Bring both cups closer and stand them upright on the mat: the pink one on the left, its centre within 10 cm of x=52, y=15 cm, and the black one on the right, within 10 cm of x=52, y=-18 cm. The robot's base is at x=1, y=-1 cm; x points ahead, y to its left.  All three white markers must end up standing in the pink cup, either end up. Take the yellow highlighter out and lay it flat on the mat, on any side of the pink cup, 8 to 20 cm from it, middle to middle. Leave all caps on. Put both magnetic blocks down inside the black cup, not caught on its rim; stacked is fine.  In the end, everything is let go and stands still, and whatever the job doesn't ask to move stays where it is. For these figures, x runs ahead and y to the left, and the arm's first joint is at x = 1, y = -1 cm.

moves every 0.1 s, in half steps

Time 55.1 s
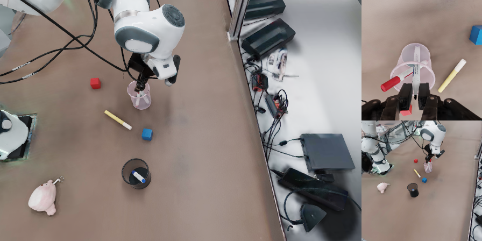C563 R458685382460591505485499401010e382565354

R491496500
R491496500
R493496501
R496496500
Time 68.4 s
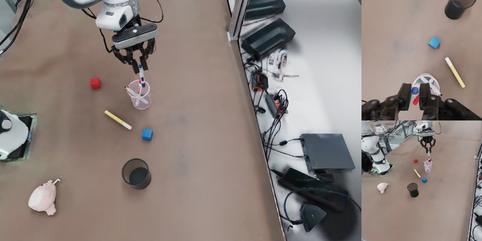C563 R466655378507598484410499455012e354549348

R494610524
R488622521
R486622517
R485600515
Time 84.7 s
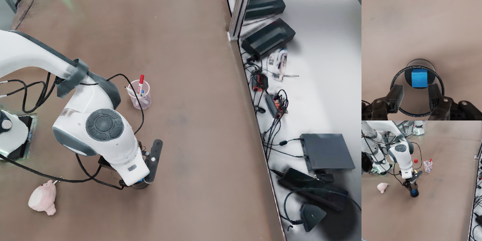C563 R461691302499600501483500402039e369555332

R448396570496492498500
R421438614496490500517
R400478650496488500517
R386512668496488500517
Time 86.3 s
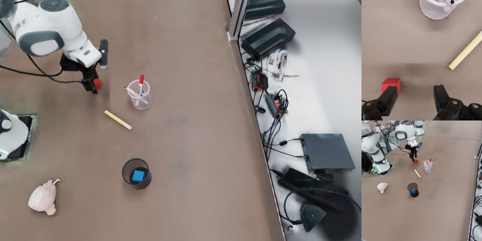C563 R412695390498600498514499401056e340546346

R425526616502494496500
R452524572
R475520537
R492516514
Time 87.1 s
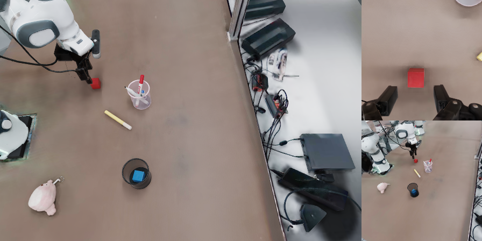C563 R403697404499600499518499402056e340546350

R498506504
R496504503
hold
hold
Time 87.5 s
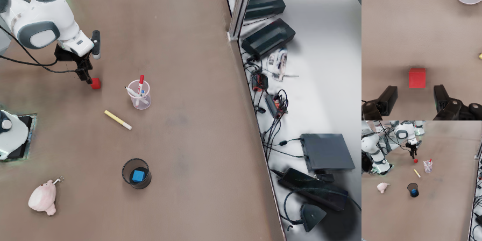C563 R403698404499600499516500401056e341546350

hold
hold
R500498496
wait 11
R504524502499504497500
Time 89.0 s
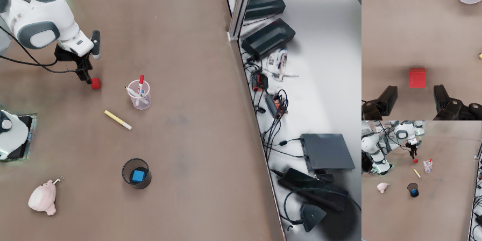C563 R403698404499600499516499401056e342547350

R511552506499510497500
R506564506500510500500
R503572504501508503500
R501564503500506504500
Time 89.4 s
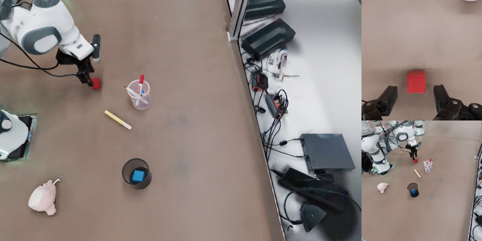C563 R403704404502600499514499401056e346548352

R502550501500504504500
R504532502
R507520504
R509512505
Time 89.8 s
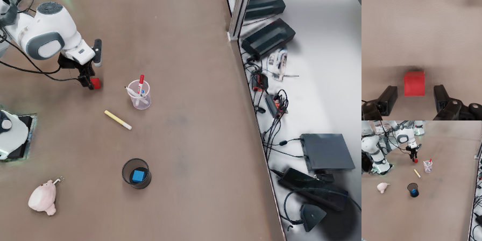C563 R402708404501600499513499401056e350549354

R509510505
R509510505
R509510505
R509510505
R508510507
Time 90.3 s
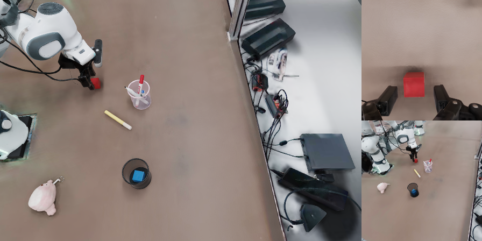C563 R402708404501600499513499401056e351549354

R506508506499502502460
R503506506499502502460
R500502504500500500460
R499498502500500500460
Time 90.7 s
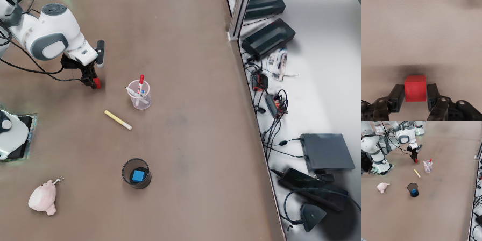C563 R404710404500600499512499401035e353550355

R497496501500500500466
R497496501500500500466
R500468487500500500466
R504440475
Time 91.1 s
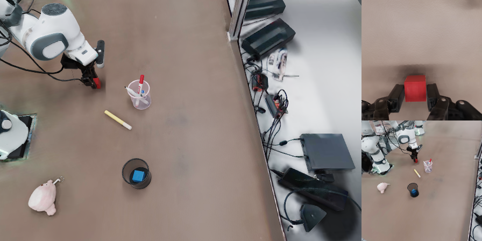C563 R404709404500600499511499401035e352550355

R530428432500504500490
R554418393501504498490
R570418356501506498490
R571424336501506498490
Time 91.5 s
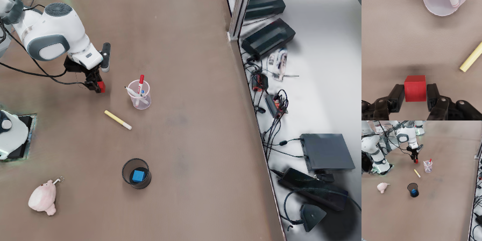C563 R412702394500600498508498400035e348548350

R565430331502506501490
R557434337502506501490
R557436346504506502490
R560434353504506500490
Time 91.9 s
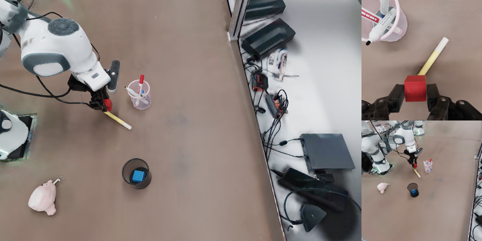C563 R427694365500600498501498400035e343546342

R565434356503506499490
R568434355502504501490
R570436356502504501490
R572436355502502501490
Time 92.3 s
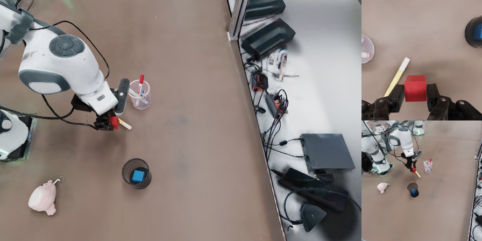C563 R437687344501600498495498400035e343546339

R576442357502502501490
R579448356501502503490
R580462357502502505490
R584474359502502505490
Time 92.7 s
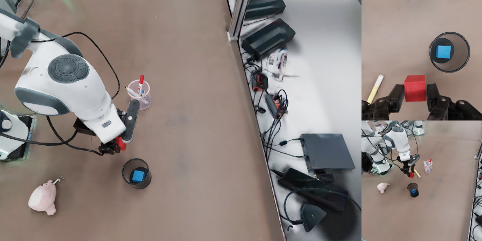C563 R449677317502600497490497401035e348547335

R577500380504502505490
R570524401504502505490
R550550443507500504490
R535568474507496504490
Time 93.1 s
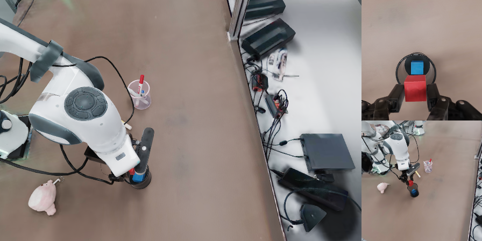C563 R458681300500600496486496401035e360551332

R523560499506496501490
R518546510507494499490
R513520514506494497490
R512500516506494497490
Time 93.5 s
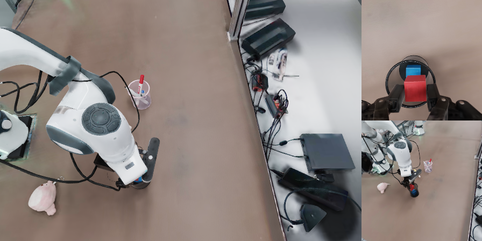C563 R459690298498600496486495401035e367554332

R511486517507496495490
R511482517507496495490
R508484518507496495490
R508484518507496495490
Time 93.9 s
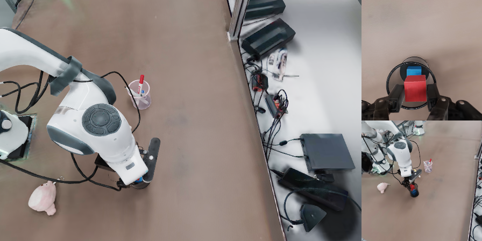C563 R460690299499600497486497401035e368554332

R505486516506496497490
R502486513
R497488510
R496492507
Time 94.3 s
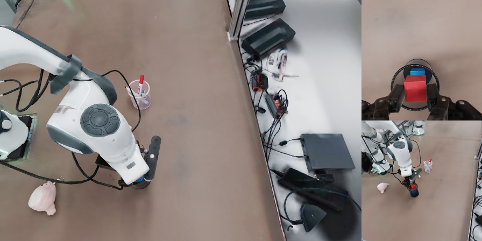C563 R461689300500600499488499401035e367554332

R493494505
R489498503
R490500501
R491502500
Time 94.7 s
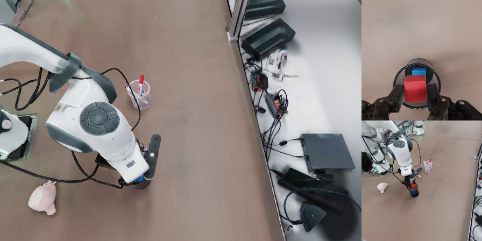C563 R461688301500600499488499401035e367554332

R492502498
R494502499
R496502500
hold
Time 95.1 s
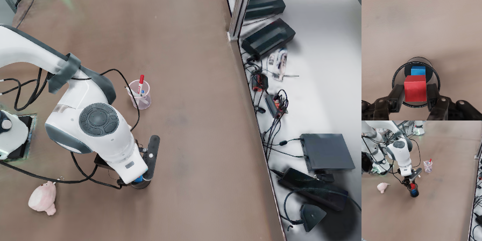C563 R460689301500600499488499401035e367554332

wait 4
R508512498
R513524498
R511540497
R511554497
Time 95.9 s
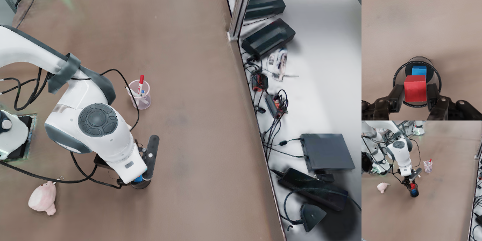C563 R460689301500600500488500401035e367554332

R509564496
R509568496
R509558496
R510548499
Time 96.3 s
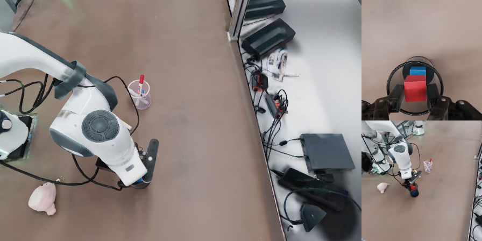C563 R459696301500600500488500401035e370556332

R512534500
R513524500
R513518500
R515516501
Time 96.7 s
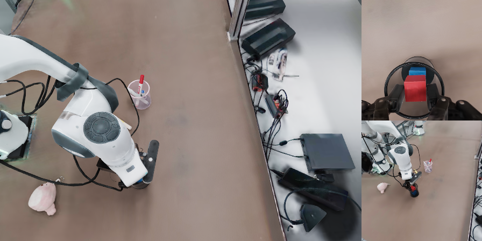C563 R459698301500600499488499401035e371556332

R513516500
R510514499
R509510496
R508502493
